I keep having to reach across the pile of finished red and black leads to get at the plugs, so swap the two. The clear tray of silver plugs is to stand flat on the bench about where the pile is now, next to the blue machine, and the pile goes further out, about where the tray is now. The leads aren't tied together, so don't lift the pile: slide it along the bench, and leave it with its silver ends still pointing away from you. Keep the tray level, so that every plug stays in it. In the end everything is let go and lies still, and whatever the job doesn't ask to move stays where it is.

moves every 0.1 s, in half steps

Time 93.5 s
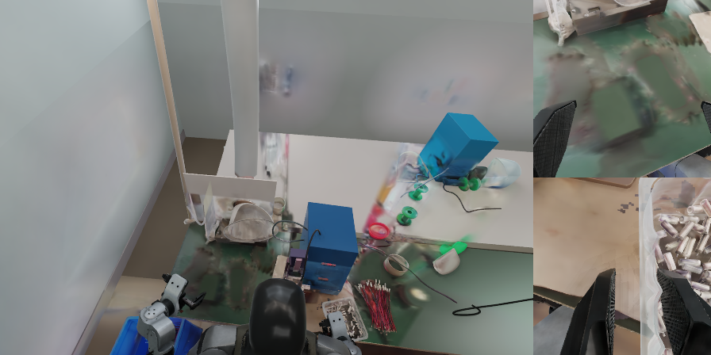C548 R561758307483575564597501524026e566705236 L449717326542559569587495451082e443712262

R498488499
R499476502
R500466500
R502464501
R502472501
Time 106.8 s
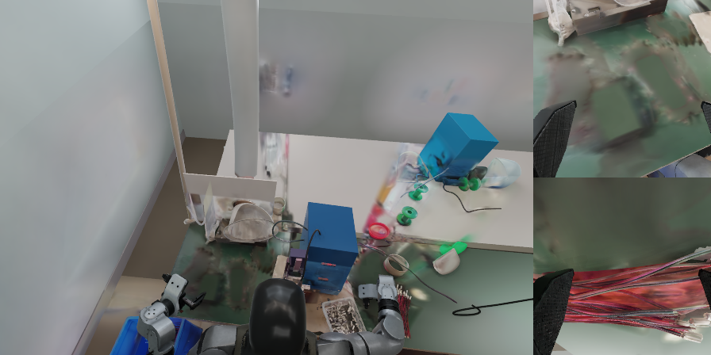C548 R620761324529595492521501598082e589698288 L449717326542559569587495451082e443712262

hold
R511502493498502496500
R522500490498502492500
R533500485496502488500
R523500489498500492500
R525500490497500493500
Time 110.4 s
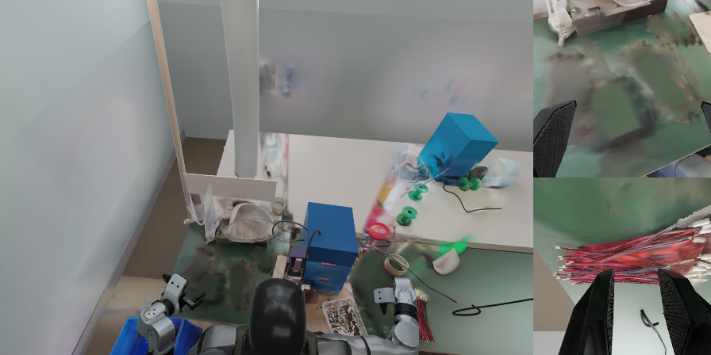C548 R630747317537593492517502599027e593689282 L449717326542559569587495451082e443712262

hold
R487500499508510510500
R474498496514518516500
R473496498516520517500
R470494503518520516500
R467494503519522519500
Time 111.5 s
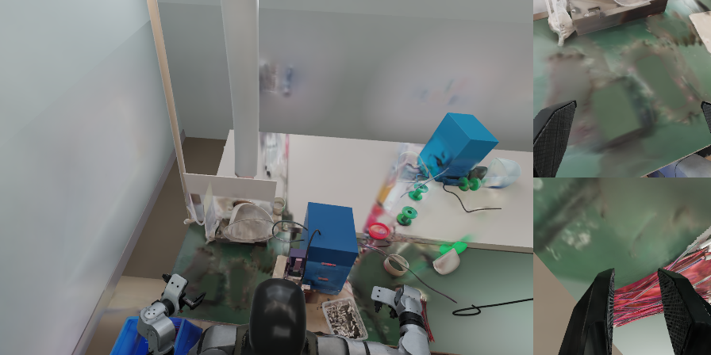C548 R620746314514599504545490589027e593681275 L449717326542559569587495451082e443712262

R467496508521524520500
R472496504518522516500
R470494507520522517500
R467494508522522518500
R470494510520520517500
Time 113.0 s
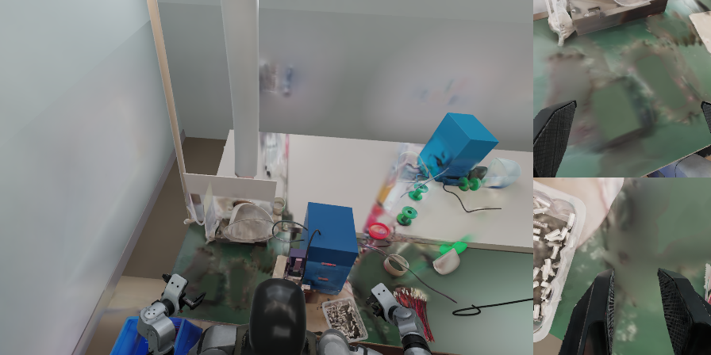C548 R603741319490586550586482549027e589675262 L449717326542559569587495451082e443712262

R467540454489512514500e509540451
R476514485504514512500e508544449
R477506495507512511500e509546451
R479502499510512511500e506554445
R479504499510510511500e505560442
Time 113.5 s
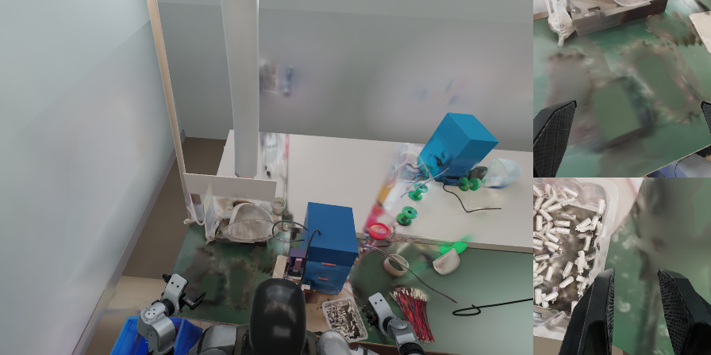C548 R598746312486585550592492539027e588674260 L449717326542559569587495451082e443712262

R482502503510510511500e504566437
R481502505508508510500e503576431
R483500504508508510500e498588419
R484504499505506508500e495594412
R486504500503504507500e494598407
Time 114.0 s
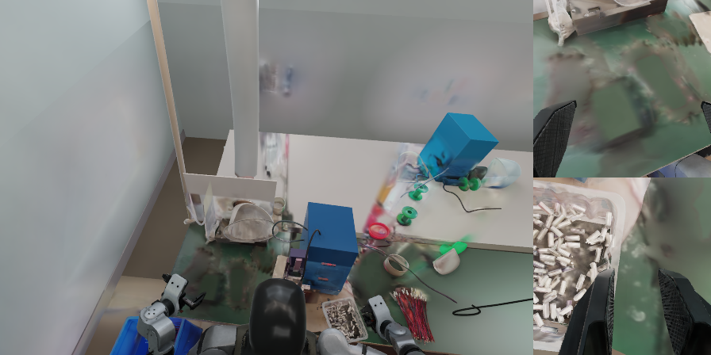C548 R595746313485581557595495532027e589671263 L449717326542559569587495451082e443712262

R486504500503504507500e491606398
R486506496503506507500e488610391
R484506495505506508500e485614385
R484506499505508508500e481620375
R486504500506508509500e477626366
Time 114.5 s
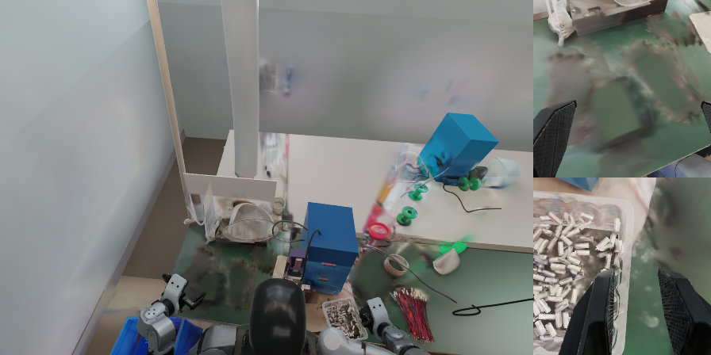C548 R593746313485578560596498527027e589670266 L449717326542559569587495451082e443712262

R487504499506508509500e473632354
R485504498506508509500e469636344
R486504500506506506500e464638334
R489504498502504504500e464638327
R495504497e461638323
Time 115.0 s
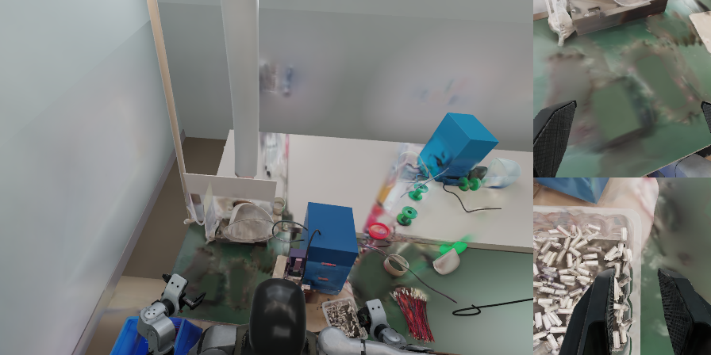C548 R591746313484575565597500523027e590670269 L449717326542559569587495451082e443712262

R497506493e462638319
R498508492e461638320
R496508491e461638320
R498506492e460638318
R498506492e460636318
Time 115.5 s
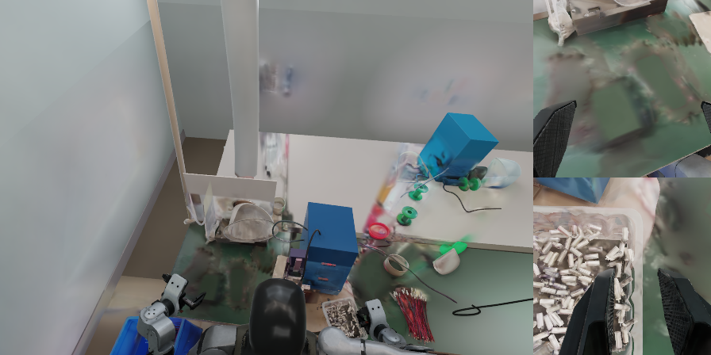C548 R590746313484575564597501523027e590670269 L449717326542559569587495451082e443712262

R499504494e460636318
Re460636318
Re460636318
Re460636318
Re460636318
R502512501
R502524501
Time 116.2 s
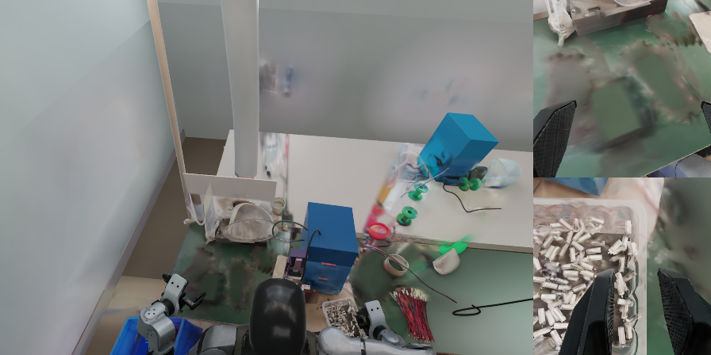C548 R590749312483576562597502523027e591671271 L449717326542559569587495451082e443712262

R505528508
R510520514506504499500
R510512511506504499500
R509512508506504499500
R506514506
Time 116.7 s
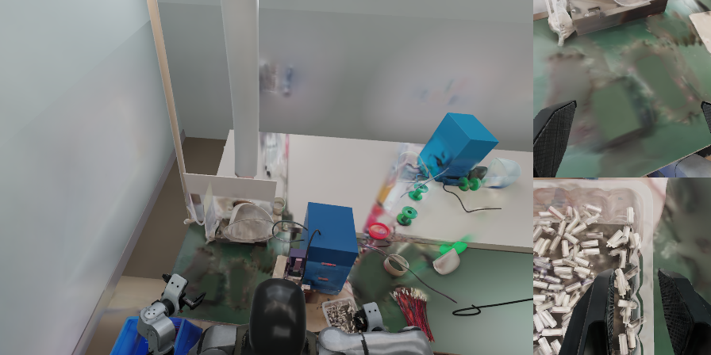C548 R590754312483576563597503522027e592676278 L449717326542559569587495451082e443712262

R506516506e502520504
R507512507e502516497
R506510513
R505512515
R502516504
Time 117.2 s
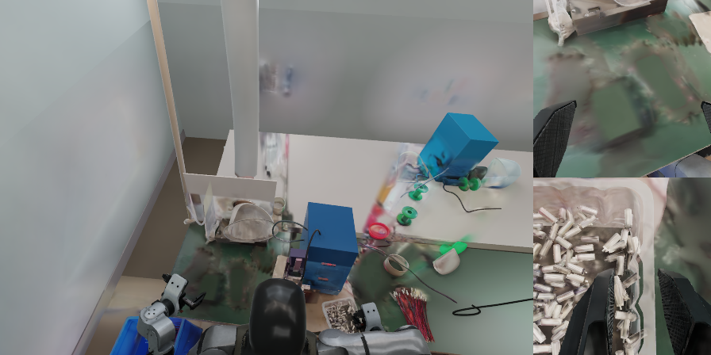C548 R590757314483574565597503522027e593680280 L449717326542559569587495451082e443712262

R506516494
R506516490495502497500
R507514488492502497500e501502491
R507512488492502497500e500500488
R506508490495500497473
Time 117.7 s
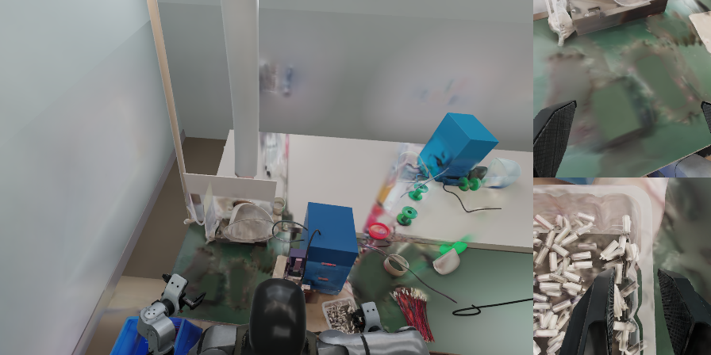C548 R590757315484572567598502521021e593681279 L449717326542559569587495451082e443712262

R506508490495500497473
R503508488494498499486
R497510486493498500493
R498510485493498500493
R498508487493498500493
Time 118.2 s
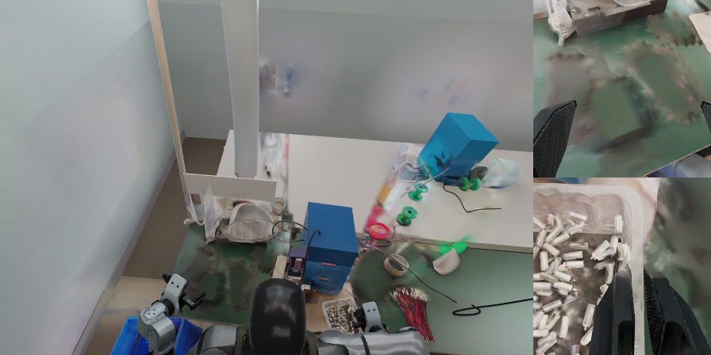C548 R591757315486572567598500520008e593681279 L449717326542559569587495451082e443712262

R497494489
R497484489
R499476490
R500482496
R500484504
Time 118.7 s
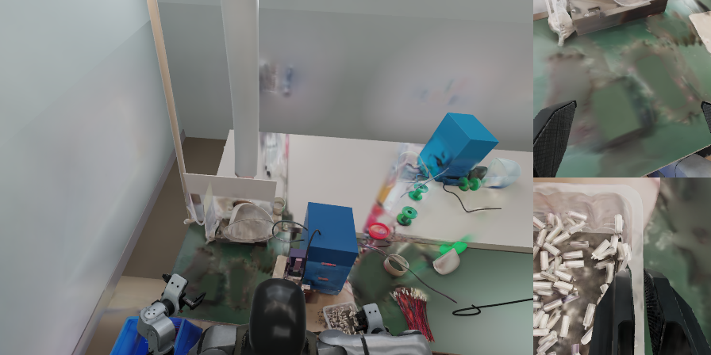C548 R591756311486578561598502521008e593677277 L449717326542559569587495451082e443712262

R497486512509500501493
R499488513509500501493
R500488514509500501493
R500488514509500501493
R502488513507500500493
